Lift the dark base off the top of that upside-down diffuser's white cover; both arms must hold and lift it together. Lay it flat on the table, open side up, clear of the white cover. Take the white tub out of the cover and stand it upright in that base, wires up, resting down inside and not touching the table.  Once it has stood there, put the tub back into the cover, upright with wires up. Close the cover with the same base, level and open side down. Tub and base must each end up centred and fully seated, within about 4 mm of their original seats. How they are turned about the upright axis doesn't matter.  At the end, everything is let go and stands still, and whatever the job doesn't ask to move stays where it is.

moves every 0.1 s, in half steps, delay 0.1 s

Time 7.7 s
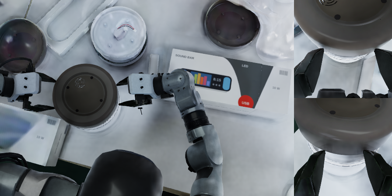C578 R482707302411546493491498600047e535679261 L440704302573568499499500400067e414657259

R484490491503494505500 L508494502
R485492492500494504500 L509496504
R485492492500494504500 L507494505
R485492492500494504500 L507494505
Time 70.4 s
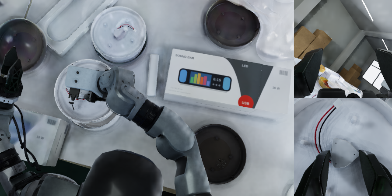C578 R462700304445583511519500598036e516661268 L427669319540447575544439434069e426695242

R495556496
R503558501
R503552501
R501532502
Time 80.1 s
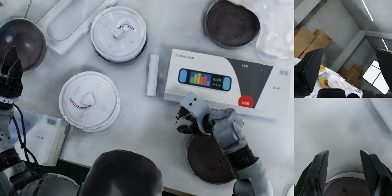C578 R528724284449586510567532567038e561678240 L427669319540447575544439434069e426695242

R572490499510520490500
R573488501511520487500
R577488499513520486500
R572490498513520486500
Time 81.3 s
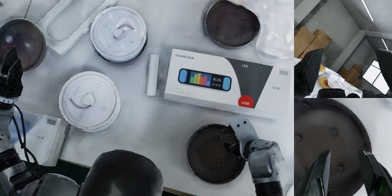C578 R563729271478595524591512539033e568674220 L427669319540447575544439434069e426695242

R537484510510508490500
R534484509510506490500
R536486508508506489500
R533486510508506489500
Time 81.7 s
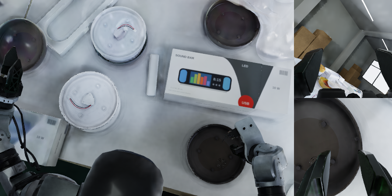C578 R567730269482595525593508535033e568674218 L427669319540447575544439434069e426695242

R531486511509504491500
R530486509509504491500
R531486511509504491500
R531484511509506491500
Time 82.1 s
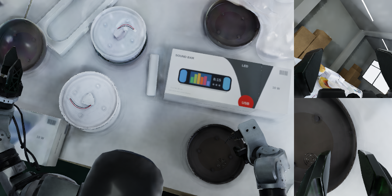C578 R569730268485596525594506532033e568673217 L427669319540447575544439434069e426695242

R526484511509504491500
R521484514510502493500
R516484516508500493500
R514484517509500495500
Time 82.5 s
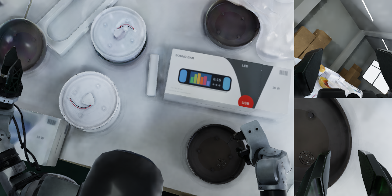C578 R571730267487596526595504531033e568673217 L427669319540447575544439434069e426695242

R515484515508500493500
R515484515508500493500
R511486512507500496500
R507492508
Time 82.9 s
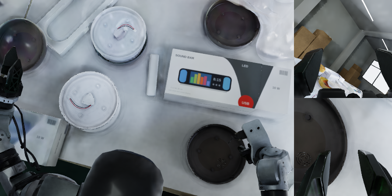C578 R572729269489595528595502531033e568673217 L427669319540447575544439434069e426695242

R503496505
hold
hold
hold
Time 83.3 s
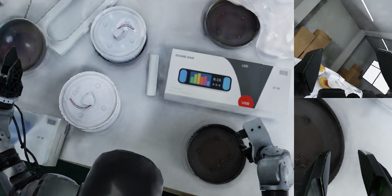C578 R573728270489595530595501531033e568673217 L427669319540447575544439434069e426695242

R501518502
R502536504
R500548500
R500548500
R498532501500500500485
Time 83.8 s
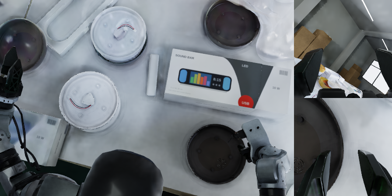C578 R573734270489595530595501530033e567675217 L427669319540447575544439434069e426695242

R497516499498500501485
R498504501500500500492
R496502500
R496502500
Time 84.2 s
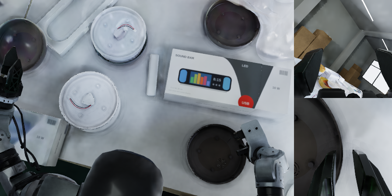C578 R574737270490595530595501530019e566677218 L427669319540447575544439434069e426695242

R496502500
R496502500498498501489
R496502500498498501489
R497502499500500500494
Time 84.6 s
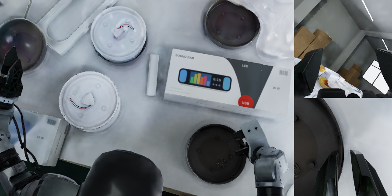C578 R573737270490595530595501530010e566677218 L427669319540447575544439434069e426695242

hold
hold
hold
hold
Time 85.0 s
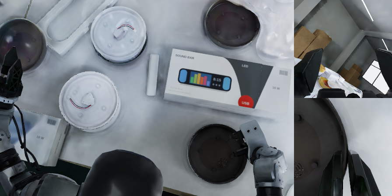C578 R573737269490595529595501530005e566677218 L427669319540447575544439434069e426695242

R499498503500500500495
R498500501500500500495
R500500500
hold
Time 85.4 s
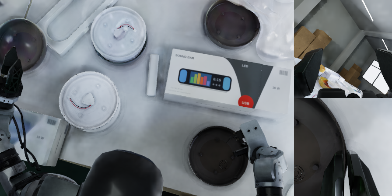C578 R573737270490595529595501530003e566677218 L427669319540447575544439434069e426695242

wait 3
R501490502
R502480504
R502464504
R500450504
R490444510510494506498
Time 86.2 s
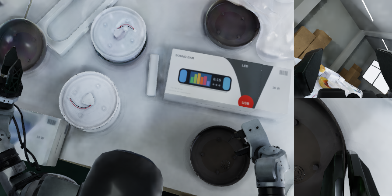C578 R574733270491595529595500530003e567675218 L427669319540447575544439434069e426695242

R478444519516486512498
R470456525522480520498
R465468532527476524498
R464476533529478528498
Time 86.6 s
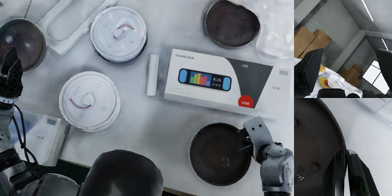C578 R571726273482591536593504538003e568672216 L427669319540447575544439434069e426695242

R465478532530480527498
R464472531531486528498
R468466529534492529498
R470458532539496529498 L526504497497508499500
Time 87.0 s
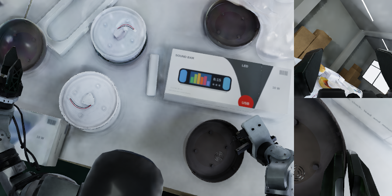C578 R564723277463580548587511548003e567675214 L427669319540447575544439434069e426695242

R473456535540496528498 L549510494495516498500
R478456535537498523498 L576514489492524498500
R480460531534498520498 L585516486491528496500
R483468523527498517498 L578514485493526495500
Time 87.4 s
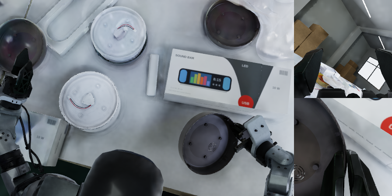C578 R560717283451561562584513553003e565679213 L435670318546449573538437432069e427697241

R485470522526500518498 L576514481491526496505
R482470521527502520498 L580514479488526495505
R484470520526502518498 L575512480490526494500
R485470519526504518498 L576512477489526492500
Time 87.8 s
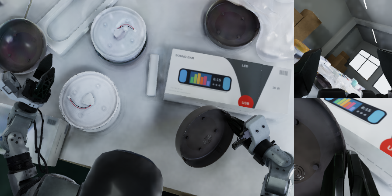C578 R557712287446546571583514554003e562683213 L448673315556453568527433431074e429698239

R485468519527506517498 L579514473485526494500
R487470518527506517498 L573512472485524494500
R487468518527506517498 L574512469485524494500e526514488
R487466518527508517498 L577512465485524494500e530516488
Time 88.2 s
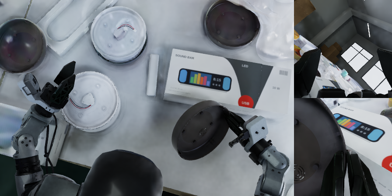C578 R554708290445530578583514554003e559687213 L460676311563456564516427434074e432700237

R487466518526506515498 L573510467486524496500
R486466517526506515498 L574512464485524497500
R484464516529508516498 L576514459482526496500
R484464516528508514498e470528507 L571510459483524493500
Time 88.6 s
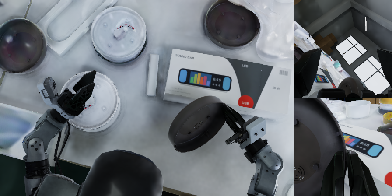C578 R552704293447513584584514552003e556691213 L472678306570461559507421439074e436702235

R485462515530508513498 L572512456480524493500
R486460517531508511498 L574514451477524492500
R487464514528506510498 L565512456480522493500
R492460518528508510498 L564514454477524492500
